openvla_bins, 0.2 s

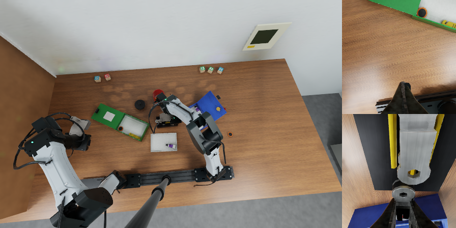R 43 32 895, 26 30 92, -12 -93 34, 16. L -395 128 683, 3 14 99, 99 11 -5, 0. Camera 896, -1 -34 -94

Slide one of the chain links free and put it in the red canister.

126 123 122 128 128 128 24 128 128 128 128 128 128 0
